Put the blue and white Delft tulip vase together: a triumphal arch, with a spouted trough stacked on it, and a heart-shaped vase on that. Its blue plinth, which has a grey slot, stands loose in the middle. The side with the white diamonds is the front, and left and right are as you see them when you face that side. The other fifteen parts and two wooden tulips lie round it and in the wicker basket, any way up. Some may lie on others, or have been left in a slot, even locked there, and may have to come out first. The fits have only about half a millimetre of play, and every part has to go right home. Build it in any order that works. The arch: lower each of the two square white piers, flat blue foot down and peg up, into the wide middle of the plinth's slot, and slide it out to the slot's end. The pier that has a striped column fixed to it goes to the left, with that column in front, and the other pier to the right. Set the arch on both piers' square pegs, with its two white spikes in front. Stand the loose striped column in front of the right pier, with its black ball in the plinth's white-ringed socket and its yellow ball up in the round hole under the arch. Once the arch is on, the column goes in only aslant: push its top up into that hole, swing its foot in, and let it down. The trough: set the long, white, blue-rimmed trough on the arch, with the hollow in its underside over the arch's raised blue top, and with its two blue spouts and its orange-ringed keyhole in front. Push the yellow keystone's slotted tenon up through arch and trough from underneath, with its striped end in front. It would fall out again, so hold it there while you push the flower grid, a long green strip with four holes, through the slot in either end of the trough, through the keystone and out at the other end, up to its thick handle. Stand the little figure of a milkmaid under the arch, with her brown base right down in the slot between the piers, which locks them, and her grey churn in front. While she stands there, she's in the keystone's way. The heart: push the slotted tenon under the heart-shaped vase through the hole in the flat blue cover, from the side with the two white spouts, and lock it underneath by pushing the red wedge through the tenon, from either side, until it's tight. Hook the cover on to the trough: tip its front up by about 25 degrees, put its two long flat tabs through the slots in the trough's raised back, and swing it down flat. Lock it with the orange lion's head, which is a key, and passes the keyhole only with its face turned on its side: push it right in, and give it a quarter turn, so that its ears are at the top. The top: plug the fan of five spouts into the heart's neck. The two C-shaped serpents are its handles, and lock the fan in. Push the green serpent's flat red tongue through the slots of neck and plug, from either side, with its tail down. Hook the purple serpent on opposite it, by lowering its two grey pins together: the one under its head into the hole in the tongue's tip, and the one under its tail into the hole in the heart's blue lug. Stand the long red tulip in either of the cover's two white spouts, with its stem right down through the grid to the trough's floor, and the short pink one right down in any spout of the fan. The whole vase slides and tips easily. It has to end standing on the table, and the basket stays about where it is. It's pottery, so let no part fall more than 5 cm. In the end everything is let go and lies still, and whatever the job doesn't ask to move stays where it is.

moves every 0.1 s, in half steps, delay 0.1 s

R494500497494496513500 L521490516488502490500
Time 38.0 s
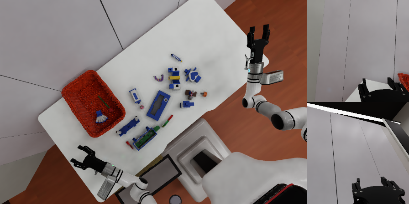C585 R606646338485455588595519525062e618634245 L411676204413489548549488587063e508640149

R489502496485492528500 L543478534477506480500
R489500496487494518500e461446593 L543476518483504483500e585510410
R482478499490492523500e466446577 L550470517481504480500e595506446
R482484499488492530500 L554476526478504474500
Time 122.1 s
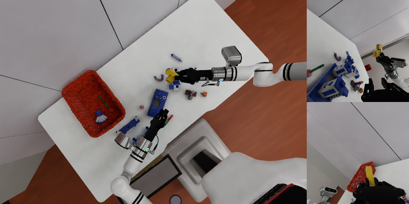C585 R521652287401510499506568573018e630599277 L512663254548515586542410493029e511641149

R489466484471502525490 L501444541527476485500
R488466486473500526490 L501442541526478482500e540508501
R489466484473500526490 L499442540528478483500e521504487
R489466482471498525490 L491446537527476485500
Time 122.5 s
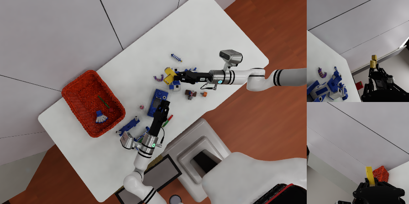C585 R518644285400492500493581558018e628607274 L512650263534493594535408480029e520643151

R489466484471498525490 L487450536524476482500
R488464486473498526490 L491448539524478482500
R489466484473496526490 L489448539526478482500
R494480491485498516490 L494470523514488488500
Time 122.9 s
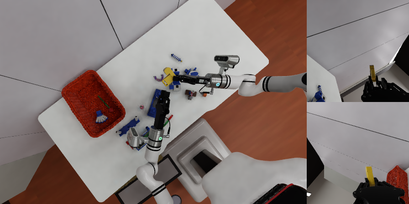C585 R516636282404472502474589537018e623614270 L510637272514469594530411466029e522644150

R497496495 L499494508503498494500
hold
hold
hold
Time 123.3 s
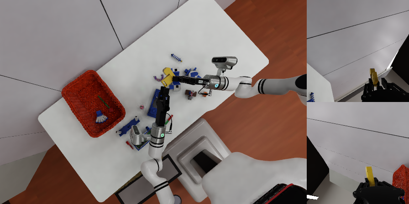C585 R516635281405470502472589536018e621616269 L510637273512467594528411465029e521643151

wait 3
L501494514500498500500
L503490527500496498500
L508490526
L505494519
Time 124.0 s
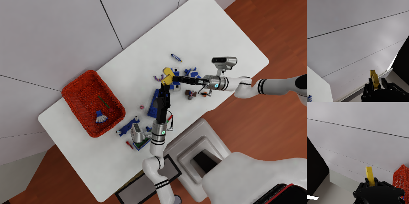C585 R516635281405469502472589536018e621616268 L511635277510467594528411465029e520643153

L503496517500498500500
L505496517
L503496515
L504496513
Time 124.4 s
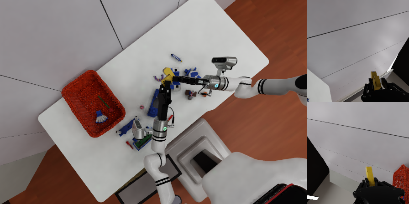C585 R516635281405469502472589536018e621616268 L511634279509467594528411465029e519643155

L504496513
L504496513
L503498509
L501500504
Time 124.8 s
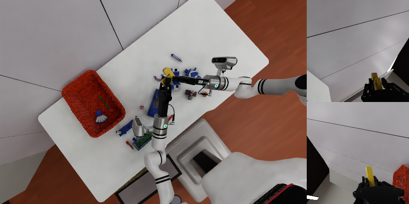C585 R516635281405469502472589536018e621616268 L511633282509466594528411465029e518643156

hold
hold
hold
hold
L500500500500500500471
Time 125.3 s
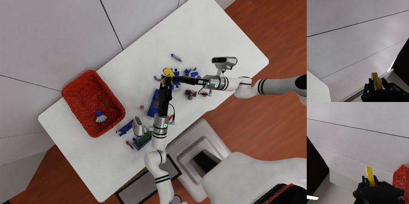C585 R516635281405469502472589536018e621616268 L511633282510467594528411465029e518642157

L500500500500500500471
L500500500500500500485
L500500500500500500489
L500500500500500500489
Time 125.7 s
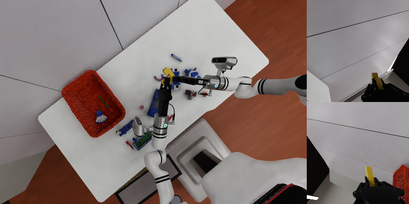C585 R516635281405469502472589536018e621616268 L511633282510467594528411465012e518642157

L500500500500500500489
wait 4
R500500500500500498514
R500500500500500498510
R500500500500500500507
hold
hold
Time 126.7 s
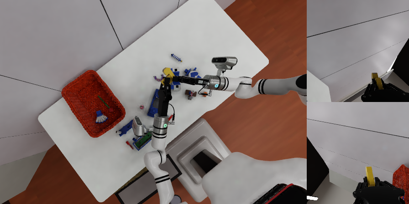C585 R516635281405470502473589535027e622616269 L511633282509467594528411465012e518642157

hold
R514504499
R527508499
R531512499
R526510501
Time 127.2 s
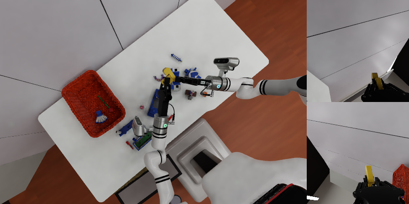C585 R519636281405469502472589535027e623616268 L511633282509467594528411465012e518642157

R520508500
R518506501
R516506501
R516506501
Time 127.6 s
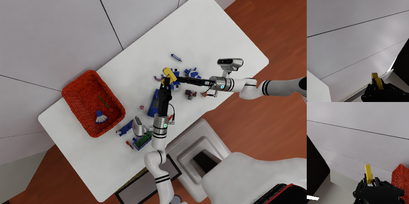C585 R523637281405469503472589535027e625617267 L511633282509467594528411465012e518642157

R514506501
R514506501
R510504500
R504502501
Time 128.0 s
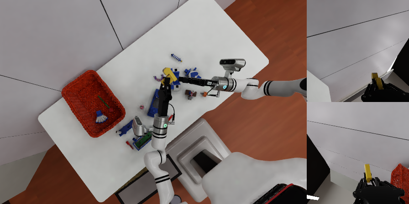C585 R525638281405469503472589535027e627617267 L511633282509467594528411465012e518642156

hold
hold
L499500484493504515490
L496502467487506528490
L480504456485504536490
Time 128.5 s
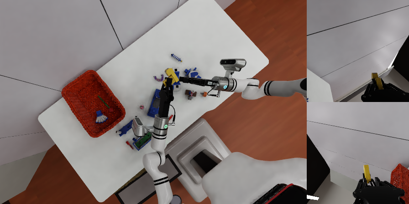C585 R526638281405469503472589535027e627617267 L513633281514470594533412467012e515642153

L482508454483506538490
L484506454483508538490
L483506456485508538490
L483506456485508538490
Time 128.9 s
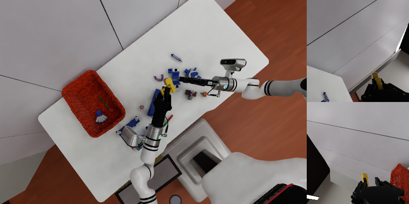C585 R526638281405470502472589535027e627617267 L511633271527488596555421474012e499635140

L487506457485510538490
L487504457487512538490
L487502457489514539490
L489504459489516539490
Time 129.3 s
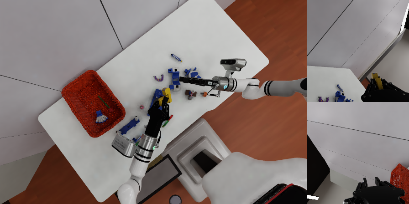C585 R526638281405470502472589535027e627617267 L509634263535502594570432476012e487625133

L495506460489516537490
L502508464489518537490e463444489
L508512469490520535490
L514514476492520535490
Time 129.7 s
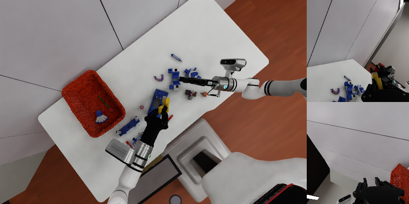C585 R526638281405470502472589535027e627617267 L509636256543520588581450471012e478613130

L522518480492522533490
L531522487492524533490
L536526492492524533490
L540530495494524531490e481474539
